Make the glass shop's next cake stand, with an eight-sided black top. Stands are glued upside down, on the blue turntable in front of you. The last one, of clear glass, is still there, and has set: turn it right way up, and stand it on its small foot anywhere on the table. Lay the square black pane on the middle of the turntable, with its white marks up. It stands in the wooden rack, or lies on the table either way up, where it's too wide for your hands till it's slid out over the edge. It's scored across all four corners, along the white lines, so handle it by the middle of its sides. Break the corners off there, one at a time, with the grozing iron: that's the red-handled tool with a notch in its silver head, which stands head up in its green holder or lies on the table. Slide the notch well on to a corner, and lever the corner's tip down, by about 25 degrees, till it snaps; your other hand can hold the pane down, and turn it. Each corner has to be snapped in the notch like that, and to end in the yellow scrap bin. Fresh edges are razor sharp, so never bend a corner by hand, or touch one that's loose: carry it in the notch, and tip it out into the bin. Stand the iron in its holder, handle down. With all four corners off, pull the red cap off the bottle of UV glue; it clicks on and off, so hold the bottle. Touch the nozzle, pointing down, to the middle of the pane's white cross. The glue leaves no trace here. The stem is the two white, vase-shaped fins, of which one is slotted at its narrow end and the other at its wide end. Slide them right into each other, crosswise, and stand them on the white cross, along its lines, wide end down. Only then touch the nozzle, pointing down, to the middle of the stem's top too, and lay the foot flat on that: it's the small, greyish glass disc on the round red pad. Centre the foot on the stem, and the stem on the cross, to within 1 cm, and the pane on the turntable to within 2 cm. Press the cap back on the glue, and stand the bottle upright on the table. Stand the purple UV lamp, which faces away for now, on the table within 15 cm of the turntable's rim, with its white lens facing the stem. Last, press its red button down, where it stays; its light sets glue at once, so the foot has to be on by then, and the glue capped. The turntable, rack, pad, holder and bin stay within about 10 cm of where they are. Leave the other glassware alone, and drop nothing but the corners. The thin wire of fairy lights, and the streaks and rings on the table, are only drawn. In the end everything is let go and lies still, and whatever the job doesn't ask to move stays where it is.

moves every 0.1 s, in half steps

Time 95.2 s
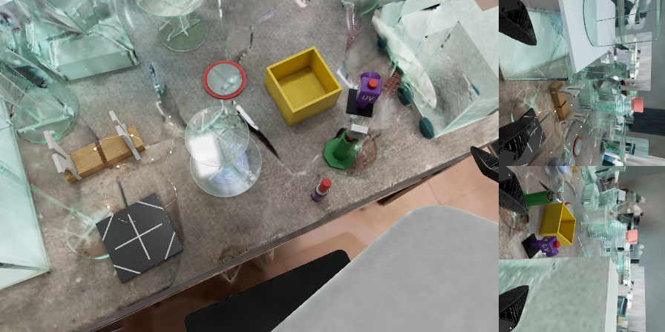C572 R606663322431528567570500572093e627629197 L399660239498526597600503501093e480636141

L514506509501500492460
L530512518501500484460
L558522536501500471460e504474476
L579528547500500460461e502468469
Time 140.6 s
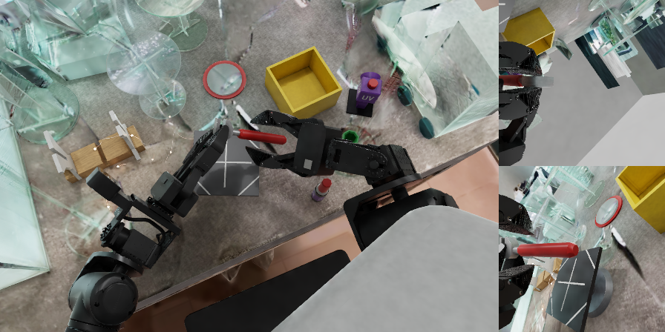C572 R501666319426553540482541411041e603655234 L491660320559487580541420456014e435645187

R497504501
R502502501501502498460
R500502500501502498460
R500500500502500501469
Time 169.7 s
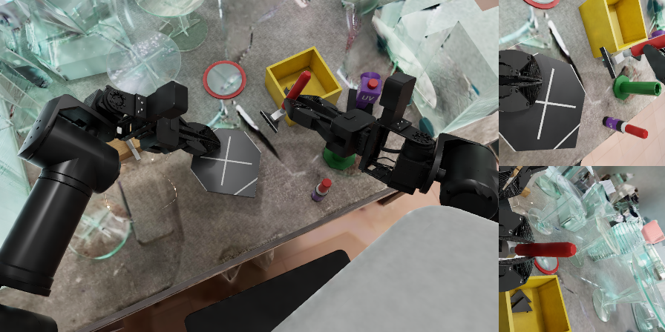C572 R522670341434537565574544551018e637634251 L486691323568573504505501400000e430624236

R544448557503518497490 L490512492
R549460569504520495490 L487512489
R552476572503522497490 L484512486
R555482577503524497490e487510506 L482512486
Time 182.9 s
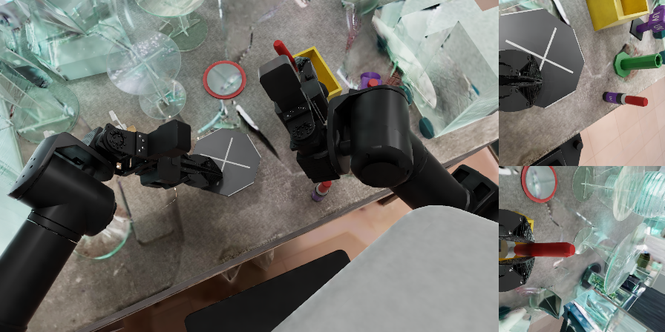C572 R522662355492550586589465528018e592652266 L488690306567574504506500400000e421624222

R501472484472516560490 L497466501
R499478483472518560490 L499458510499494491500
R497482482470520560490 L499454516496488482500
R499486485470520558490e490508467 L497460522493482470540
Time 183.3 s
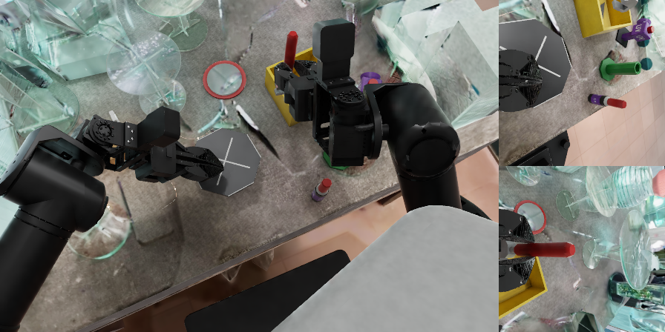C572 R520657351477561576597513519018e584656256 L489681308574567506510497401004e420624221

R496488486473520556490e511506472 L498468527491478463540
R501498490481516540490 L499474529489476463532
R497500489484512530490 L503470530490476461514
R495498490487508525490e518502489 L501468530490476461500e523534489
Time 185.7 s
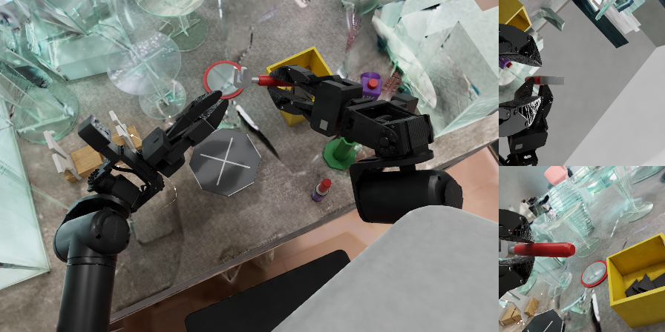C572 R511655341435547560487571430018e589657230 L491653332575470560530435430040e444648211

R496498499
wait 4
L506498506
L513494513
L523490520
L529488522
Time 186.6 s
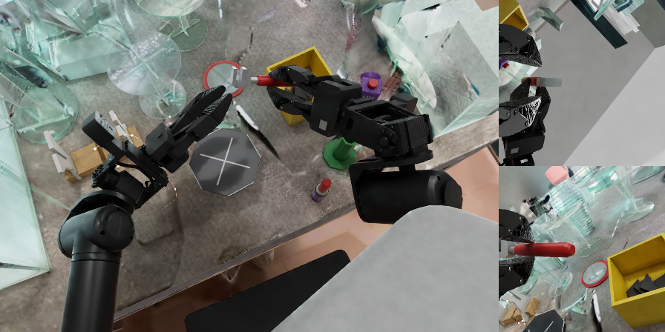C572 R511654341434546559487571431018e589657230 L493651335574470560530435430040e445648213

L532488523
L532488523
L527488520
L522492516
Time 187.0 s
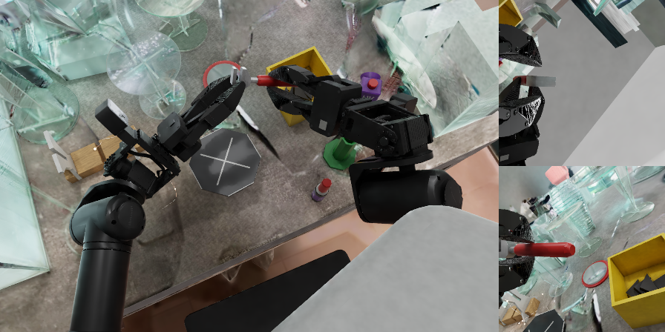C572 R511654341434546559487571431018e589657230 L498649338574470560530435430040e447649216

L512496508
L508500503
L504500501499500502460
L504500501499500502460
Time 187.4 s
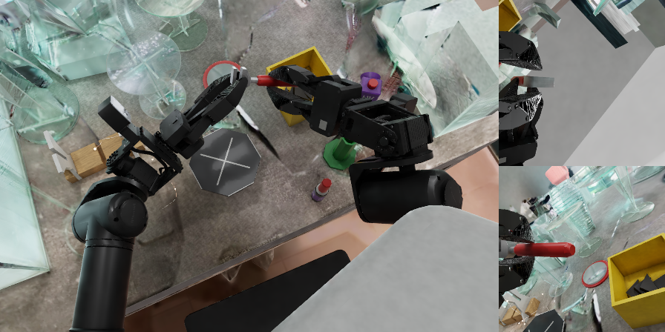C572 R511654341434546559487571431018e589657230 L499649340574470560530435430022e448649217

L504500499499502502471
L502502501499502502488
L502502501499502502487
L503502499499500502487
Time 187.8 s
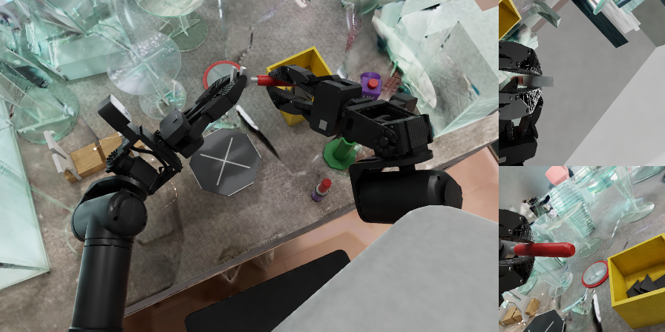C572 R511654341434546559487571431018e589657230 L500648340574470560530435430014e448648217

hold
hold
hold
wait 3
R500500500500500500520
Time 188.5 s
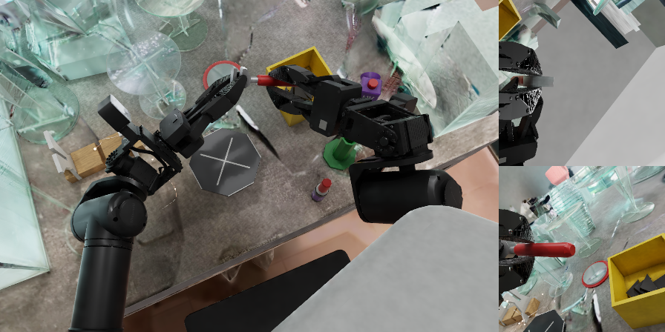C572 R511654341434546559487571431018e589657230 L500649340574471560531435430014e448648217

R500500500500500500520
R500500500500500500518
R500500500500500500508
hold
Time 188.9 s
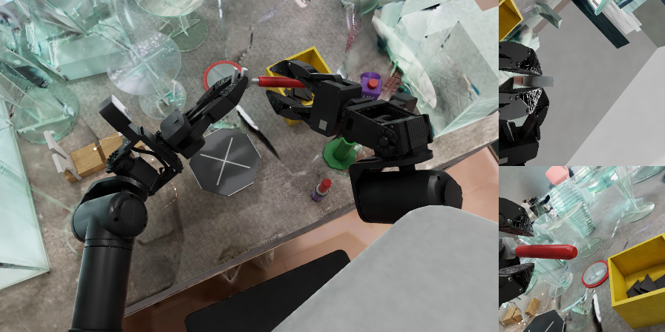C572 R511654341434546559487571431037e589657230 L500649339575471560531435430014e448648217

hold
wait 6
R506496494
R512492489
R525486481e550494502
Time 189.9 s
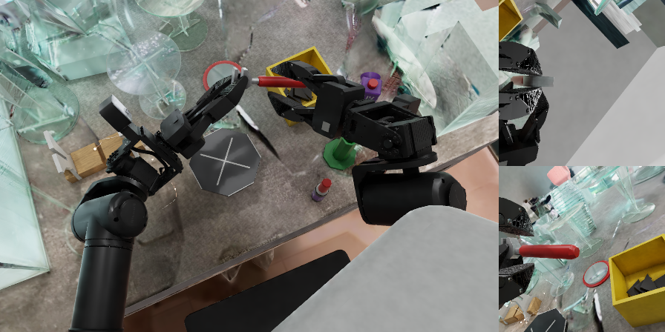C572 R512653339434546559487571431037e592656229 L500649339575471560531435430014e447648217

R534480473e566492503
R542488457516486484500 L516496497501506509490
R546500444526474471500 L530494493504510520490
R553522448533470463500e645442489 L559486486508518540490
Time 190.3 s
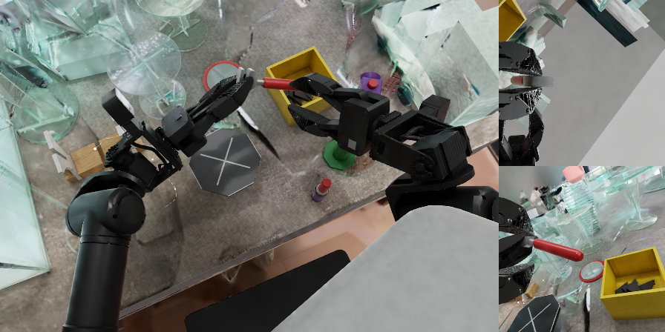C572 R519650331433547558501578438037e608653228 L502649339578476557533438429014e446647218

R545528452538464460500e642428498 L583484477509524556490
R543536451540462456500 L593474474513528557490
R543530453540464456500 L593476474513528557490
R543528451540464456500 L576482479510522547490
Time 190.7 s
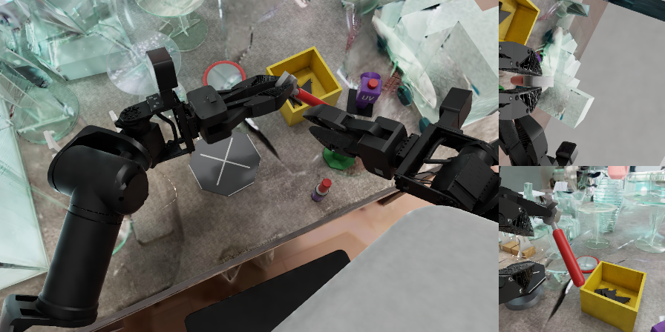C572 R528656320432550553544586474037e636635228 L521646334591511541541460418014e439639227

R540524448541462459500 L561482482510518535490
R539526445542462461500 L544494487506514525490
R539524445542462461500 L537494489504512520490
R538532447540462461513 L546496488506512527490
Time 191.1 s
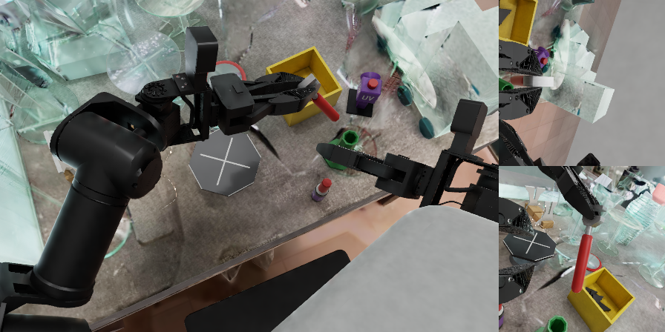C572 R534660310432553551566574512037e648620226 L528645332591525533540470414014e437634233

R535538451542462461513 L560492484509516537490
R534554454542464461510 L586490476512526548490
R531566456542464461500 L601494474513530557490
R528582459542464463500 L597496475513528551490
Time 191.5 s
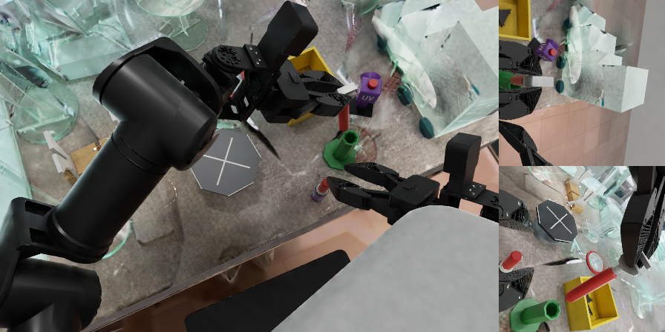C572 R541671301433555551573536557049e652609221 L545645327580556522532490406014e444620251

R528594461539466464500 L581500476512522542490
R524586466532472468500 L549508487507514530490
R516572470525476475500 L535502490504510518490
R511548480518482483500 L511506497501504509490
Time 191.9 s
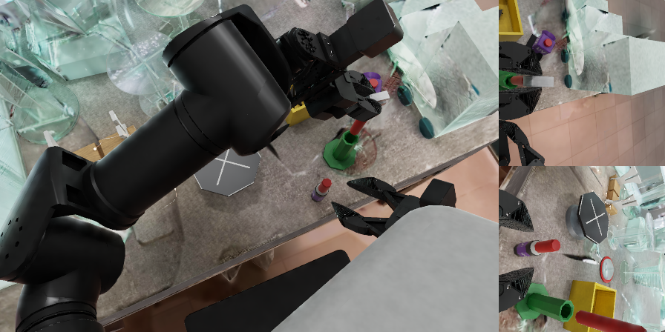C572 R546687295435557551565505576049e653607223 L555645325570569517524500403014e453611260

R509534486512488489500 L507502498
R502514494506494496500e497504497
R501508496 Le497490503
Le497490503
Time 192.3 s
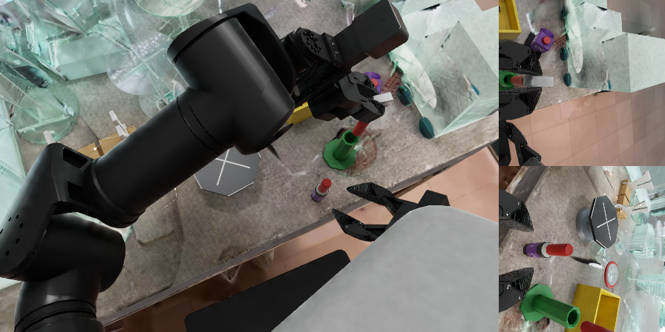C572 R546690294435557550561501579049e653608224 L556645324570569517523500403014e453610261

L497502503
hold
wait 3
L498506499
L498510499500498500490
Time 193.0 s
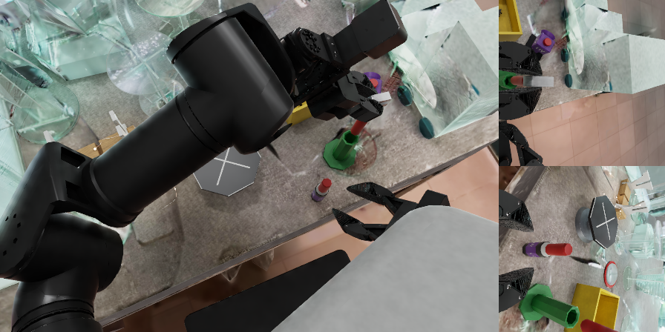C572 R546690294435557550562500579049e653608223 L555646325570569518524501403014e452610261

L499514497
L500514494498498499490
L499514496498496499490
L500510494e494494500
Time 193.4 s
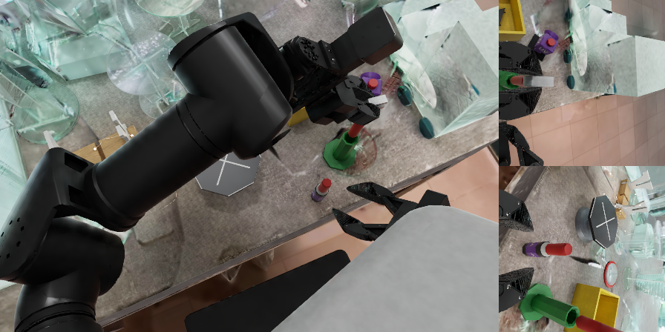C572 R546690294435557550562500579049e653608223 L555648325569569519526500403014e452611260

L501508496e491488501
L497512503
L498514499
L501508498
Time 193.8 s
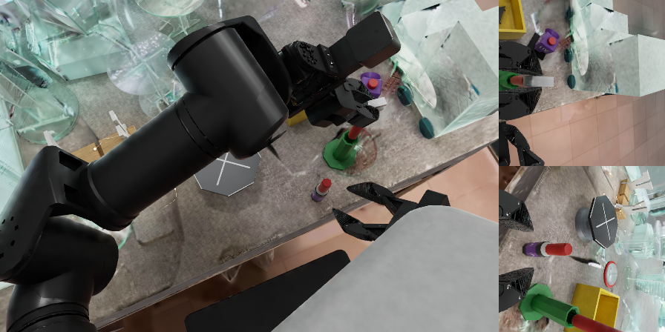C572 R546690294435557550562500579049e653608223 L555650324570569519526500403014e451610260

L501512498
L501514498
L499516496
L501516498e496494501
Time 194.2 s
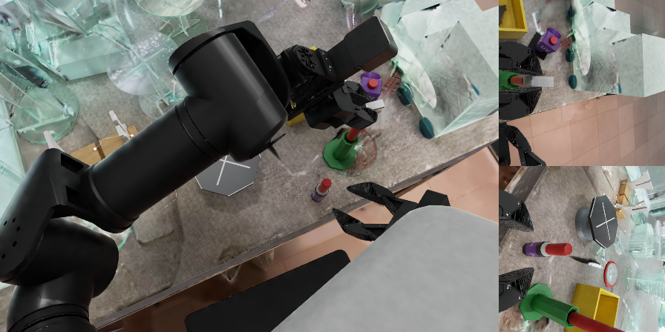C572 R546690294435557550562500579049e653608223 L555652324570569519526500403014e451611260

L501516498e496492501
L498514499
L501506498
hold
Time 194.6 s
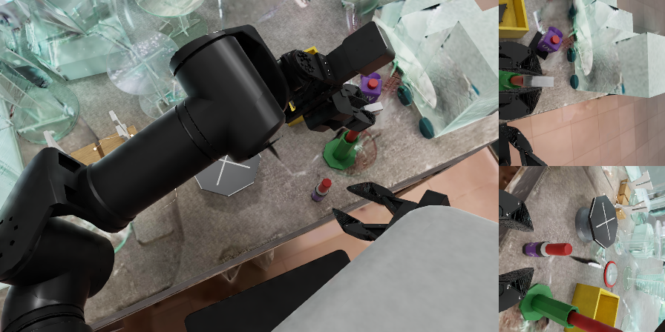C572 R546690294435557550562500579049e653608223 L555654324570569519526500404014e450610259

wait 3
L501510498
L501520498
L501534496
L501542498
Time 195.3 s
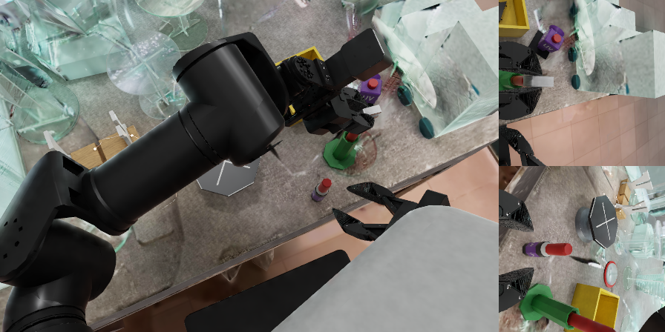C572 R546690294435557550562500579049e653608223 L555658325570569519526500403014e450612259

L499548497
L499550496
L499550496
L501548496
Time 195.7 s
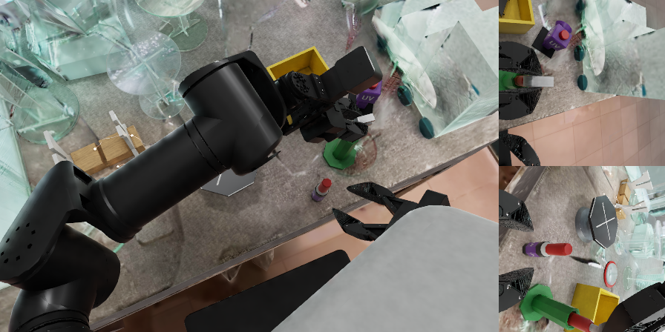C572 R546690294435557550562500579049e653608223 L555667325570569519526500403014e450616257

L501544496
L502540494
L501530496
L499524496
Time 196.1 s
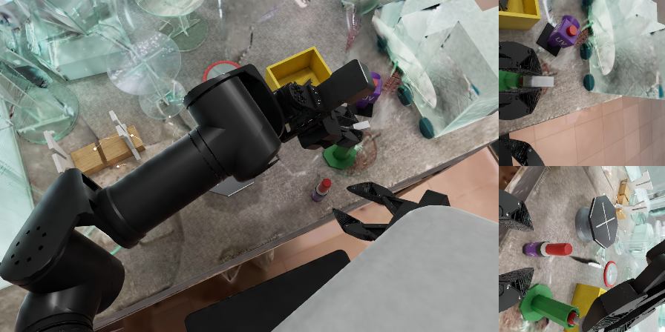C572 R546690294435557550562500579049e653608223 L555674325570569519526500404014e451618256

L501512496
L501506496
L501502498500500500520
L501502498500500500520
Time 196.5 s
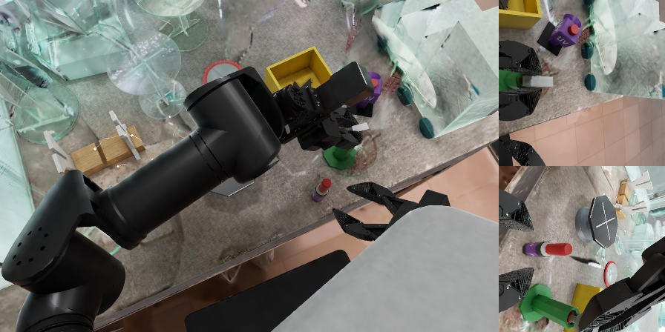C572 R546690294435557550562500579049e653608223 L555675324570569519526500404016e451619256

L501502498500500500517e497492503
L501502498500500500507e497492503
L496502501
L497502501
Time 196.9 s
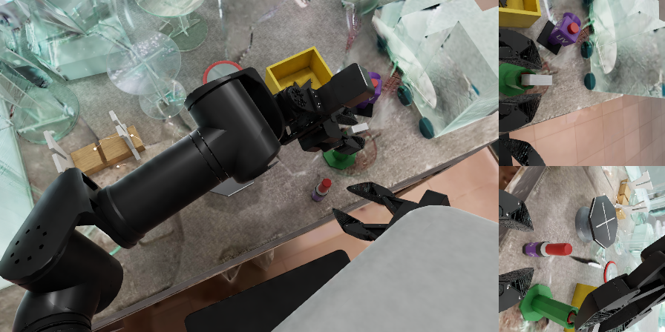C572 R546690294435557550562500579049e653608223 L555675324570569519526500403033e451618256

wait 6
R494504506
R486510510
R479516512
R476520515
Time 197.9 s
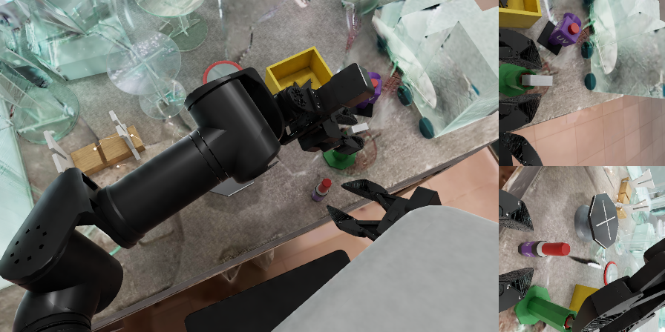C572 R544692296435557550561500579049e652612225 L555675324570569519526500404033e451618256

R473522518500498500500
R473522518
R476516515
R481512513
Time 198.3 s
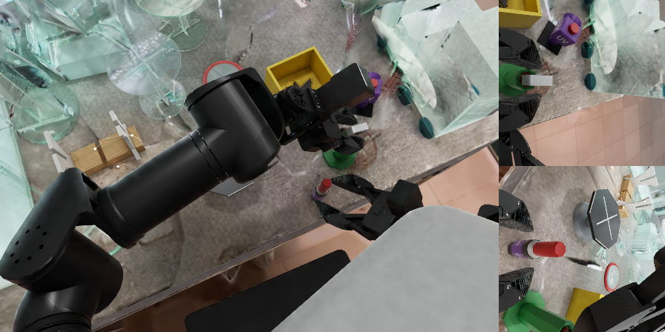C572 R539696300435557550561500579049e649620228 L555675324570569519526500404033e451618256

R489508507
R496504501
R499502497500498500460
R499502496500498500460
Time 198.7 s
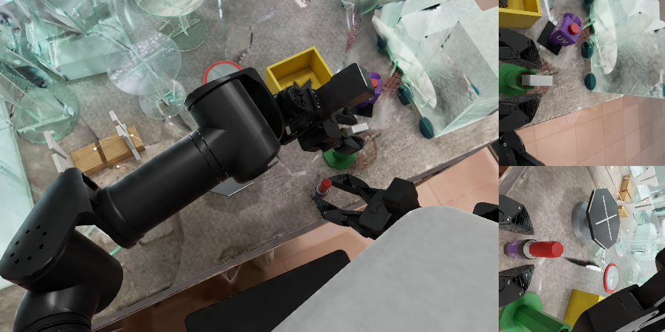C572 R538696301434557550560500580034e648621229 L555675324570569519526500404033e451618256

R501502498500500500460
R501502498500500500474
R501502496500500500474
R501502496500500500474
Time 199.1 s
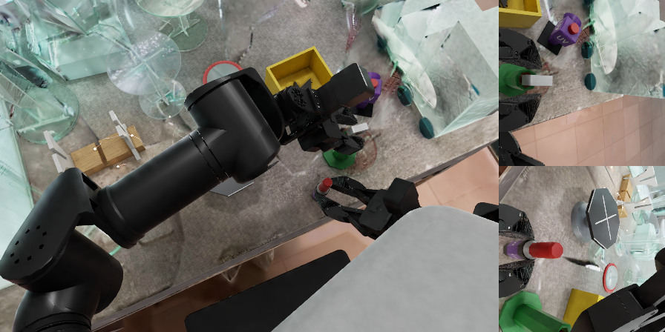C572 R538696301434556550560500580027e648621229 L555675324570569519526500404033e451618256

R499502496
R499502496
R499502496
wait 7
L492494497
L486488498
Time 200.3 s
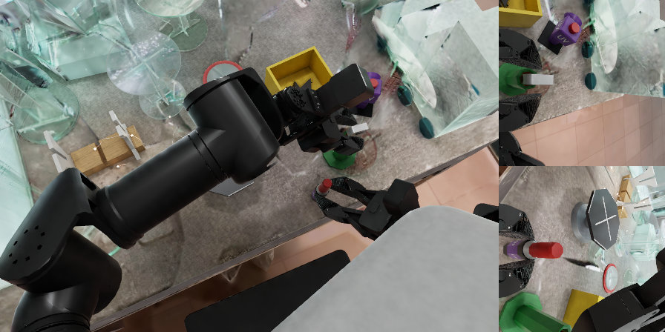C572 R538696301434556550560500580027e648621228 L555675324570569519526500403033e449618255

L474474496
L466464493
L456460488492490479500
L446462480484478459500
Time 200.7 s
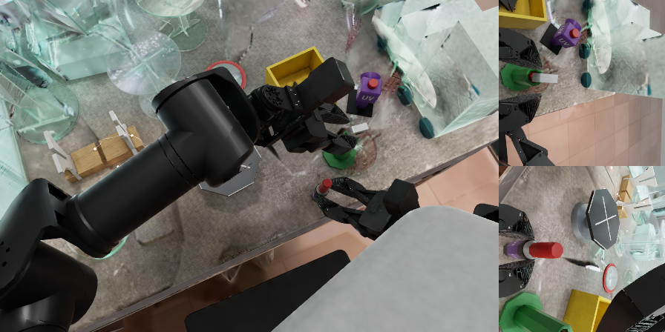C572 R538696301434556550560500580027e648621228 L550668321573565519528496404033e443617252

L437486479477468448500
L450492479475466441500
L451500476474466439500
L451500477474466439500
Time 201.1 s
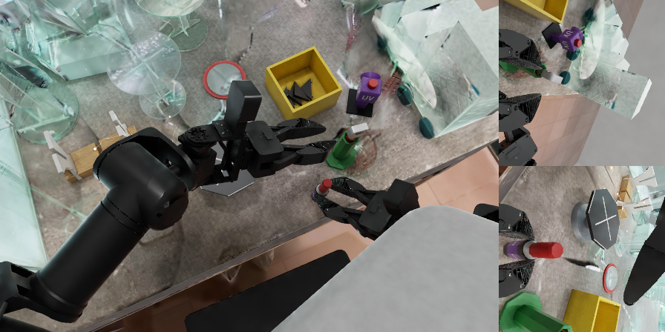C572 R538696301434556550560500580027e648621228 L538665317590530531541461418033e433633228

L451500476474466439500
L451500476474464439500e516560381
R500480500 L449504475474466439517e527556385
R502460501 L449500475474466439518
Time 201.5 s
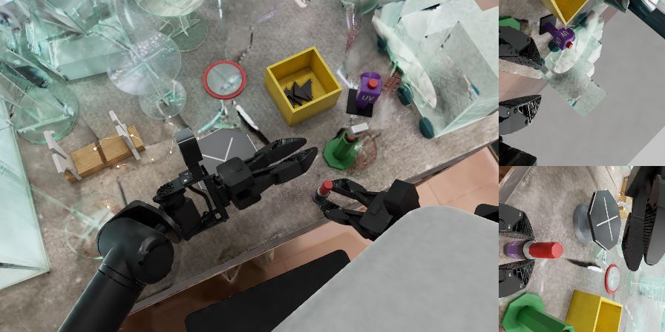C572 R538695299435558549561500580027e648620228 L528663313586497550534430437042e435644205

R490430518496506513490 L449502477472464438513
R479414531489514526490 L452502474474466439505
R470418547481524538490 L454502472474468439500
R465428556477528545490 L454500474474466439500
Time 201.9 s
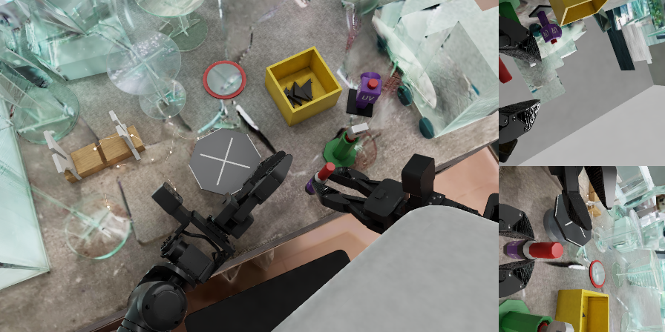C572 R533682304430551550567524570027e647621225 L518662308563474573509409459050e443649187

R463432561478530548490 L454498474476466439500e567518412
R464434560478530548490e445560467 L456496473476468439500e574512417
R467442548482524542490e450552473 L458496480479472449500
R474448542488518536490 L468496483483476461500
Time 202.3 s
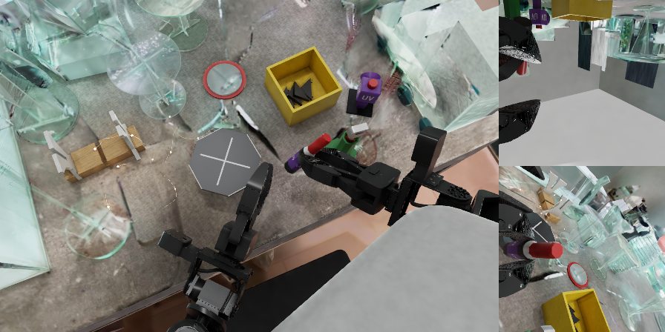C572 R526671313426537556566556550027e637632219 L510662304534468588479406474050e455651173

R482462528492512525490 L475496487490482472500
R487472519494510517490 L483498488492488479500
R487472519494510519490 L487498496495492490500
R483468520492510523490 L494498498
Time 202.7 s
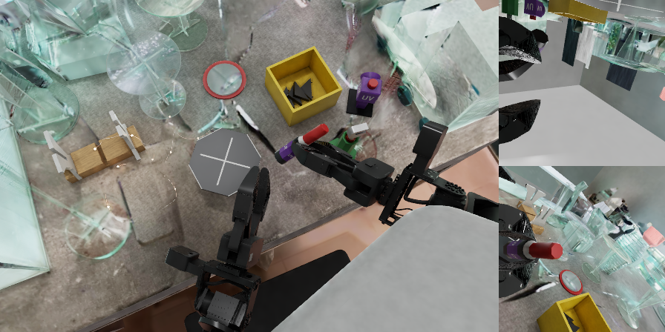C572 R523666316425530559560568542027e632636216 L507661302524469592469408477050e460651168

R475456517489512534490 L496498501
R466444514482514547490
R467452506482512542490
R473458499486508535490
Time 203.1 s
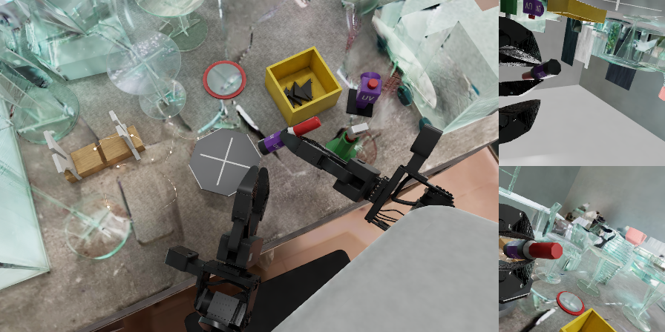C572 R516658316423516562540587528027e624640212 L507661302523469592469408477050e460651168

R484470499491504527490
R491480501494504517490
R498488506499504508490
R503492505e506500506
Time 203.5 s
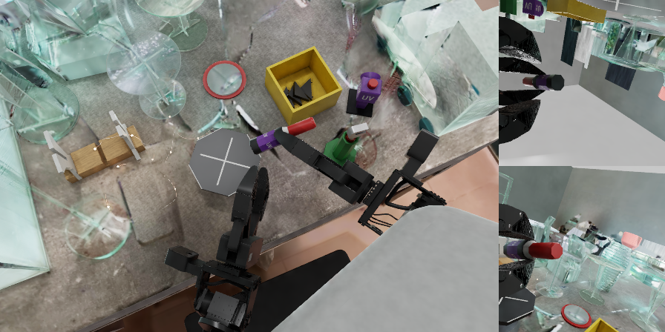C572 R514655315423510562531592524027e621641210 L506661302523469592469408476050e460651168

R504496508e510498509
R503496505
R503492505
R504492508
R504492508
R504492508
R504492508
R504492508
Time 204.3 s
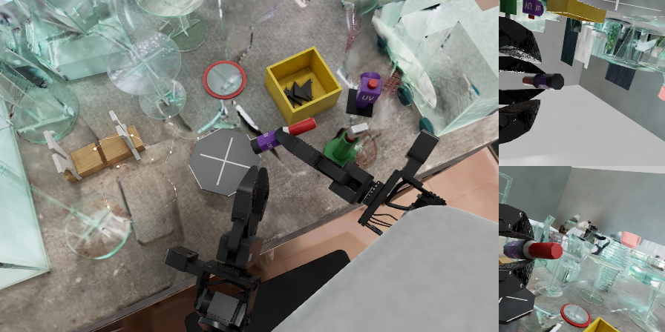C572 R514655315423510563531592524027e622641210 L506661302523469592469408476050e460651168

R503494505
R503496503
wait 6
L501498509
L505494516
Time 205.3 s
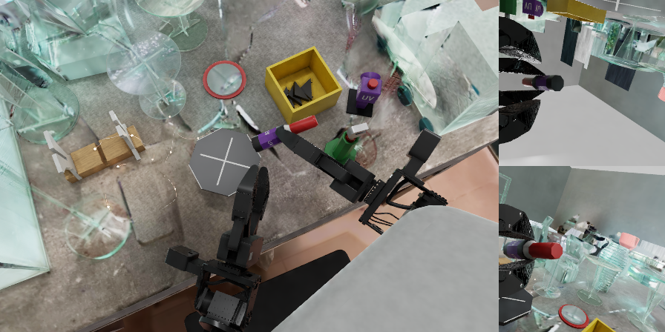C572 R514654316423510563531592524027e622641210 L507661303523469592469408477050e460651168

L506488527
L508486534
L509486537
L510486535
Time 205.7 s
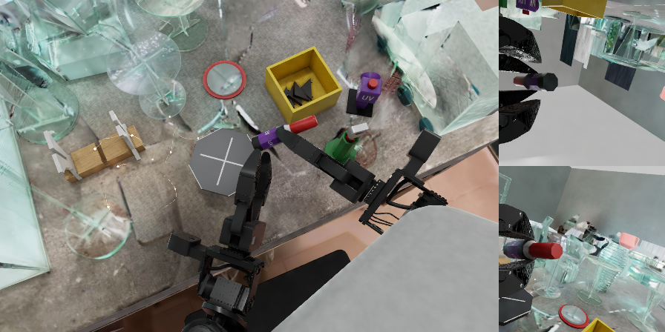C572 R514654316423510563531592524027e622641210 L508659309523469592470408477050e462653172

L509488530502500501500
L509490524
L506496513
L503500505
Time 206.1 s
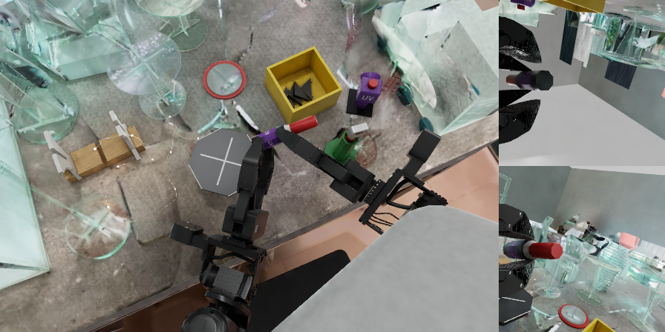C572 R514654316423510563531592524027e622641210 L509657314523468592470408476050e464654176

L502502501499502502460
L504500501500502500460
L502498501500502500460
L502500501500502500475
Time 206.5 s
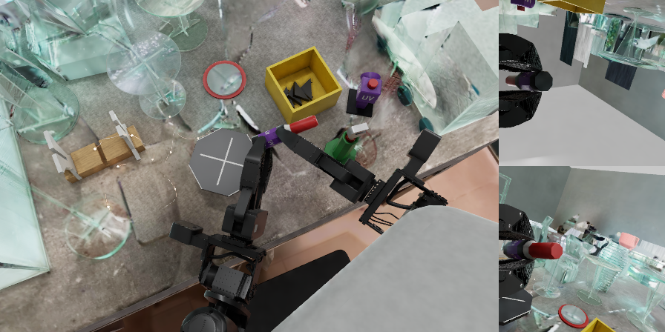C572 R515654316423510563531592524027e622641210 L509657314523469592470408476027e463654176

L503500499500500500475
L503500499500500500475
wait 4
R498500499499500497520
R498500499499500497520
R500500500500498500517
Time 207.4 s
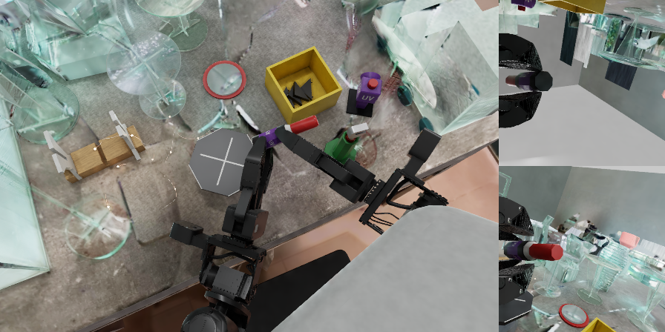C572 R514654316423511563532592524038e622641211 L509657314523469592470408476027e463654176

R499502502500500500508
R501502503
hold
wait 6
R513496504
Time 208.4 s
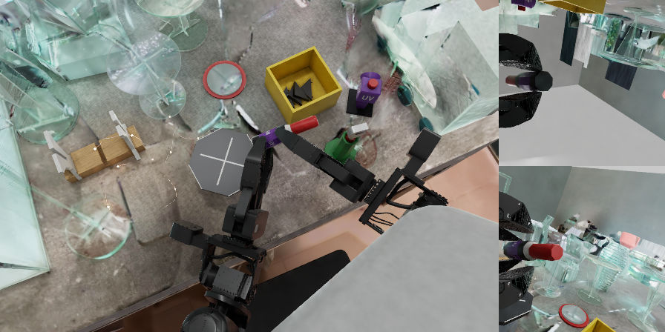C572 R514654316423511563532592524045e622641211 L509657314523469592470408476027e463654176

R527490509
R540482513
R548478514
R541484511
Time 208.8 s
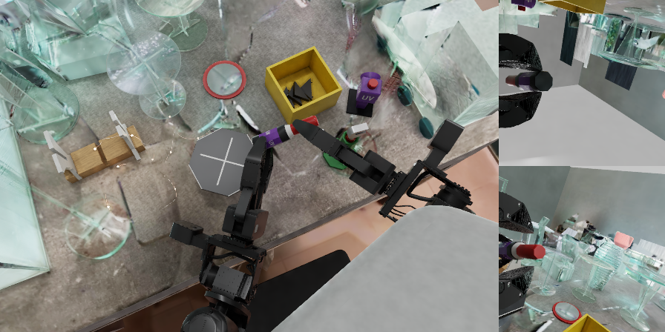C572 R523651319423511563532592523045e628637211 L509657314523469592470408476027e463654176

R529490507
R514494502
R506496502
R500498500500498500460
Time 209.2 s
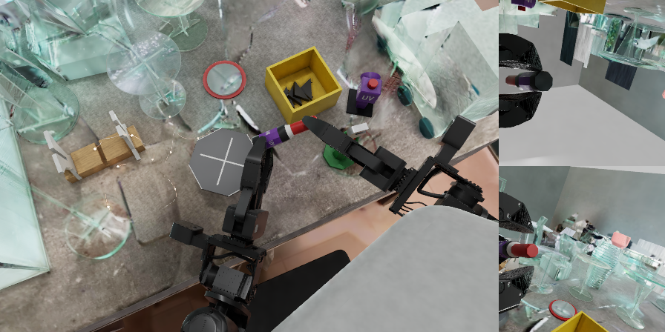C572 R525650319423511563532592523041e630635211 L509657314523469592470408476027e463654176

R500498500500500500460
R500498500500500500463
R500498500500500500482
R500500500500500500482
R500500500502500501482
